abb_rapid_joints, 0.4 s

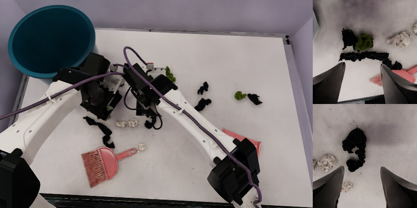R joints 44 136 123 -66 12 42, 363 15 69, 28 -2 -96, 0 -100 2, 61. L joints -18 112 87 -57 0 13, 354 210 76, 13 -4 -99, -49 -87 -3, 60. Camera 147 2 763, 34 1 -94, 4 -100 1
T_ROB_R: MoveAbsJ [43.5,135.9,123.2,-66.5,11.9,41.6], vmax, fine, tool0;
T_ROB_R: g_MoveTo 60.7;
T_ROB_L: MoveAbsJ [-17.6,111.6,86.8,-57.0,0.5,12.9], vmax, fine, tool0;
T_ROB_L: g_MoveTo 59.9;

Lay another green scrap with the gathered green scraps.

T_ROB_R: MoveAbsJ [34.4,127.7,111.3,-62.1,13.4,47.1], vmax, fine, tool0;
T_ROB_R: g_MoveTo 60.2;
T_ROB_L: MoveAbsJ [-20.0,115.4,91.2,-62.5,2.1,31.9], vmax, fine, tool0;
T_ROB_L: g_MoveTo 60.1;
